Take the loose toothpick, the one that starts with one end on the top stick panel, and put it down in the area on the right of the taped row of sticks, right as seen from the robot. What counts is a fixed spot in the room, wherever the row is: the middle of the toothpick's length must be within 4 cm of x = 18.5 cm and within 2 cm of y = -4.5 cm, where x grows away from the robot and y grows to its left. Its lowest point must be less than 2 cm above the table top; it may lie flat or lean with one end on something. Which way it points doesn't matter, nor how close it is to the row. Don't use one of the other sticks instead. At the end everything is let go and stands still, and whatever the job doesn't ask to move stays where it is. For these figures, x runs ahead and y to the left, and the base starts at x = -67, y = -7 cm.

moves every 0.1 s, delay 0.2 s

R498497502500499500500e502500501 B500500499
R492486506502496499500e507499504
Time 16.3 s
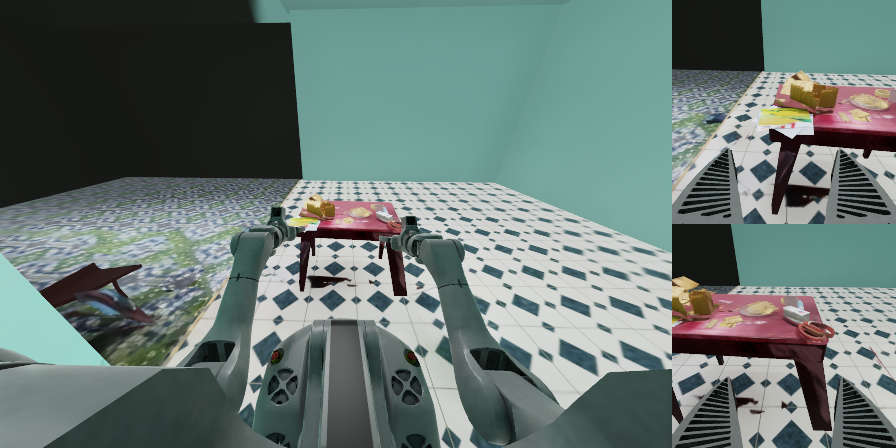C527 R565618437502546589600501497119e552594282 L447607442499539592600499501119e437593284 E500527

R481472512504491497500e515498509
R472459515506487495500e522495513
R468450515507485493500e530492517
R464448512506482491500e537489520
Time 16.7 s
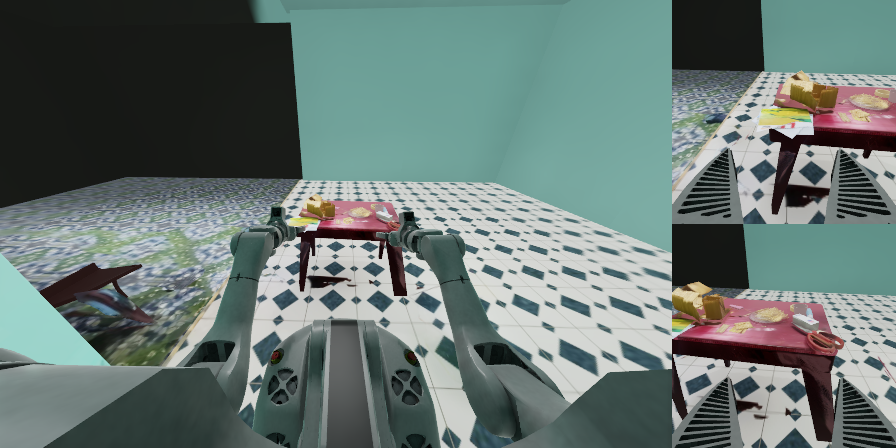C527 R560611440496543590600498506119e556593284 L447607442499539592600499501119e437593284 E500527

R464451506505480489500e543484523
R468460498503479487500e548479522
R475472490500479485500e552474521
R487485483497480483500e555468518
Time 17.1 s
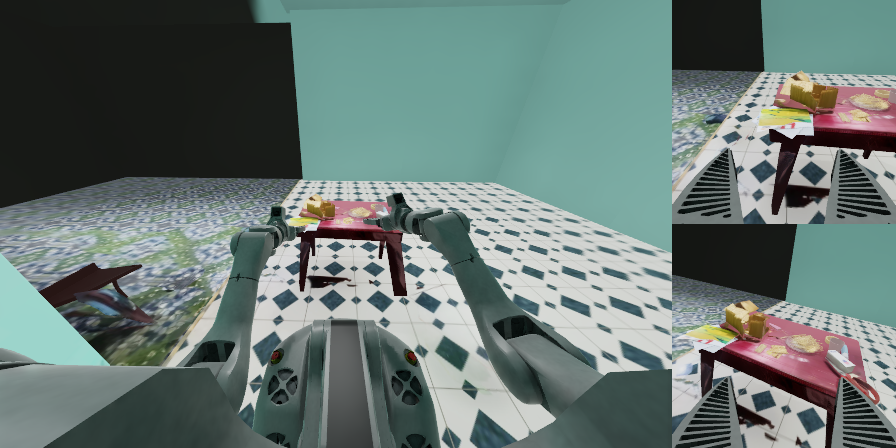C527 R542593443475538589593484533119e570588291 L447607442499539592600499501119e437593284 E500527

R502498476494482483500e557463513
R520509470491485483500e557459507
R538517465488489484500e557456501
R554520460486493485500e554454494
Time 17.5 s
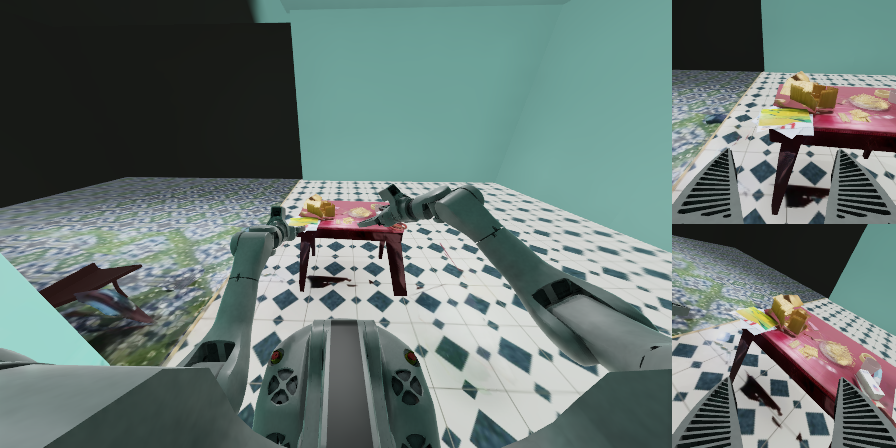C527 R535592433460552576574469560119e591576297 L447607442499539592600499501119e437593285 E500527

R567520455484496487500e551453487
R574518450483499490500e547454480
R577513447483502493500e541457474
R574509446484505495500e535461471
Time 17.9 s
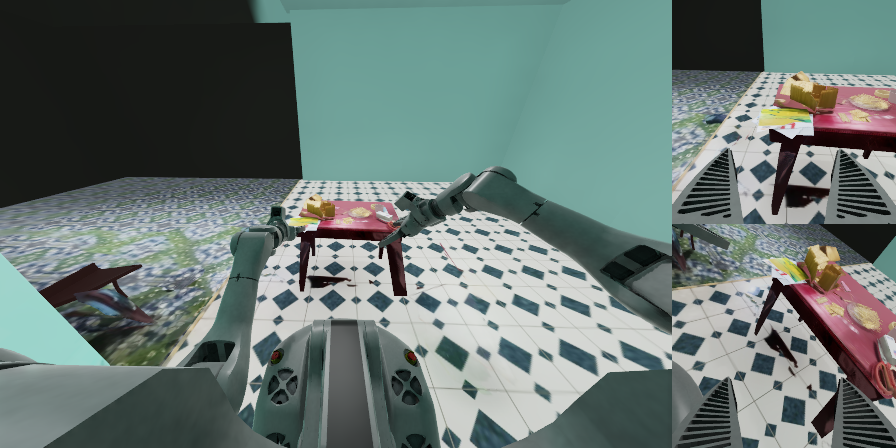C527 R554603414464574556560472575119e612559294 L447607442499539592600499501119e437593285 E500527

R567505446485506498500e529465469
R557500448486507500500e523470470
R546497454488507502500e518476472
R535495462491506502500e513482476
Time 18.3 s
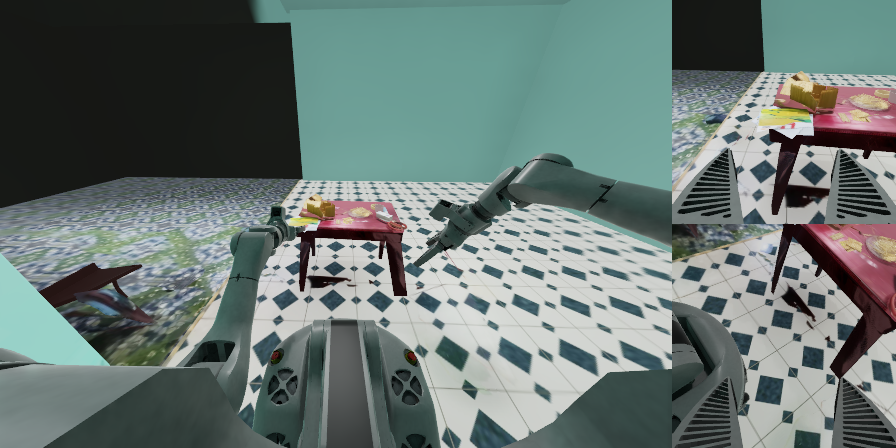C527 R580609390470587538563488577119e625545283 L447607442499539592600499501119e437593285 E500527

R524496472494505502500e509487481
R513498482496503502500e505493488
R505498493e502497495
R501499498
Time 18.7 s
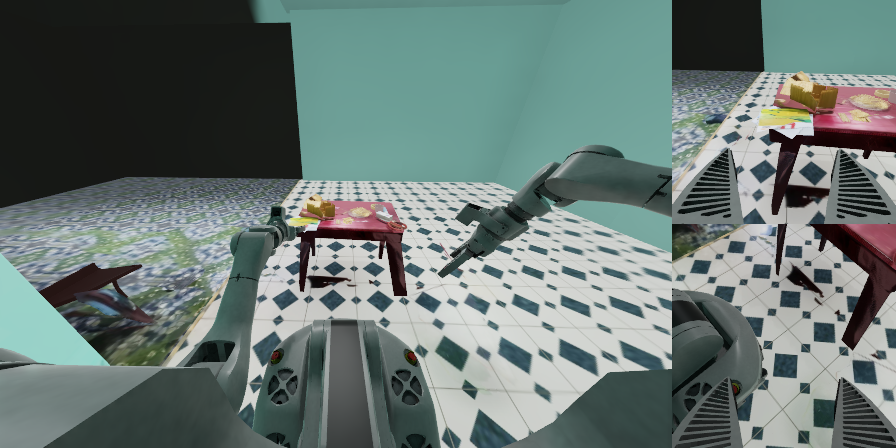C527 R593608376470591530569499573119e630538274 L447607442499539592600499501119e437593284 E500527

hold
hold
hold
B504497505
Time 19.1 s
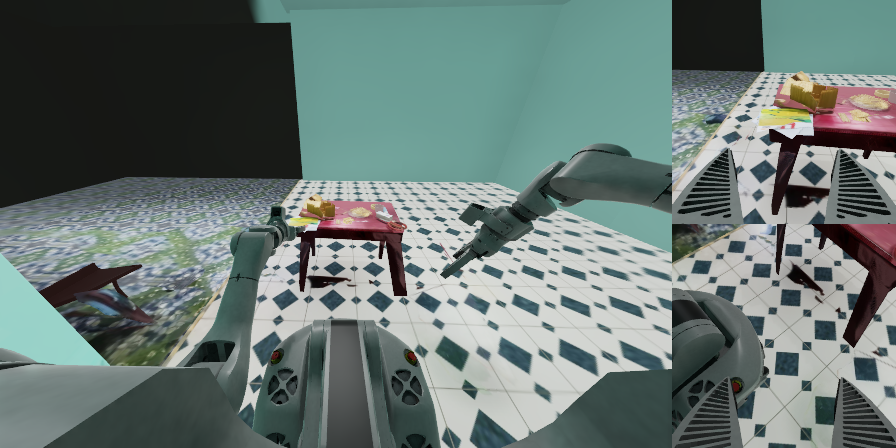C527 R594608375470591529569500572119e630537273 L447607442499539592600499501119e437593284 E500527

B508494510
B512492514
B516489514
B517488517
B518487517
B518487517
B518487517
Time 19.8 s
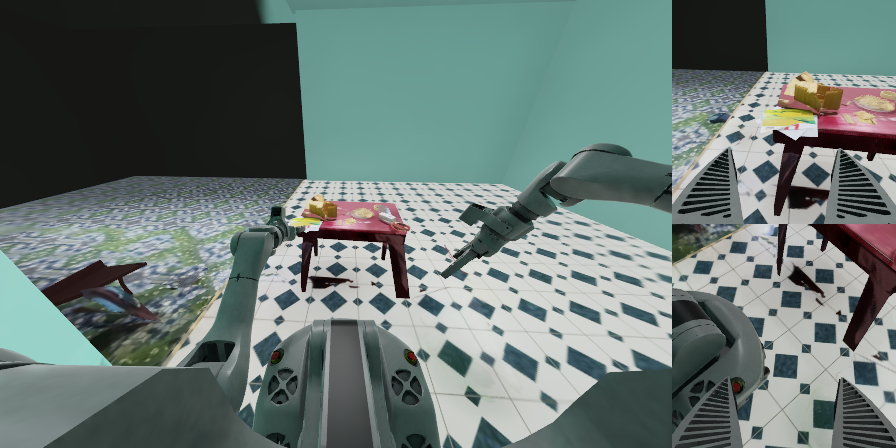C527 R593608375470591529569500572119e630537273 L447607442499539592600499501119e437593284 E500527

B518487517
B518487517
B518487517
B518487516
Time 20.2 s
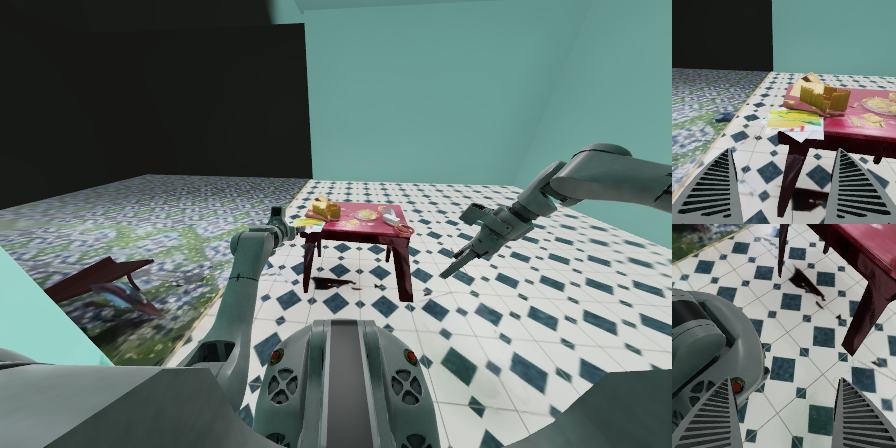C527 R593608375470591529569500572119e630537273 L447607442499539592600499501119e437593285 E500527

B518487516
B518487516
B518487517
B518487517
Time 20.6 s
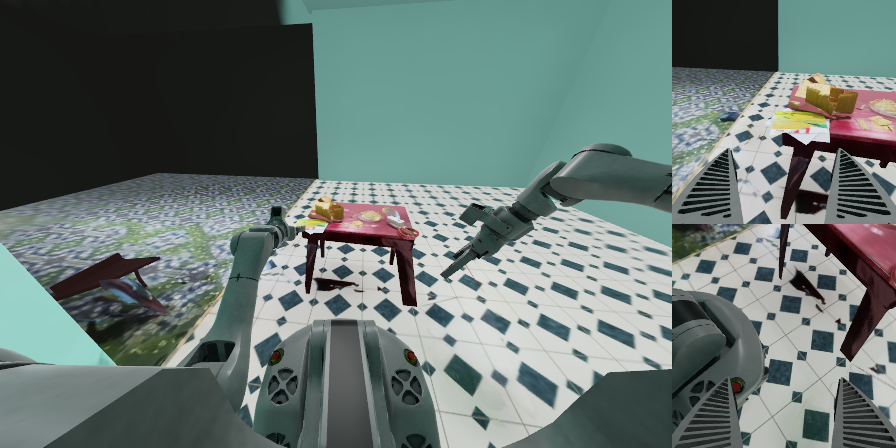C527 R593608375470591529569500572119e630537273 L447607442499539592600499501119e437593284 E500527

B518487517
B518487517
B518487517
B518487517
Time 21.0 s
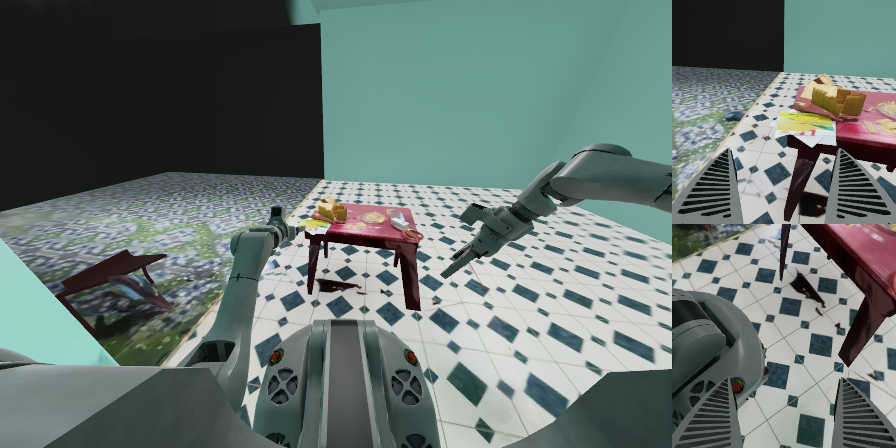C527 R593608375470591529569500572119e630537273 L447607442499539592600499501119e437593284 E500527

B518487517
B518487516
B518487516
B518487516
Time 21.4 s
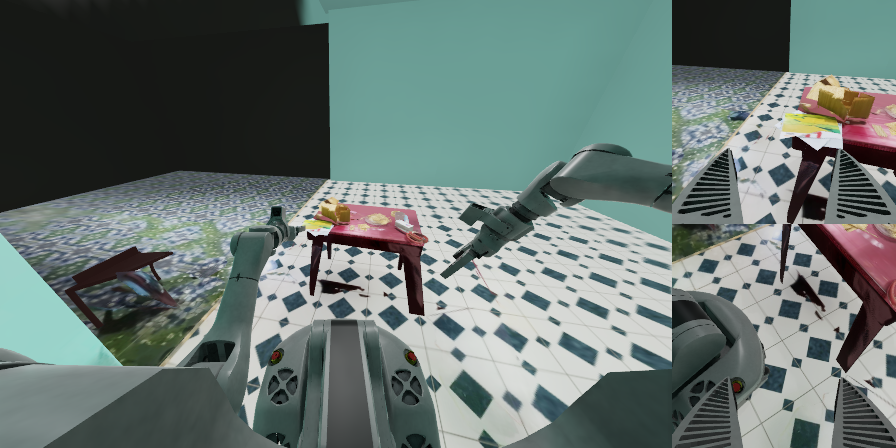C527 R593608375470591529569500572119e630537273 L447607442499539592600499501119e437593284 E500527

B518487517
B518487517
B518487517
B517487517
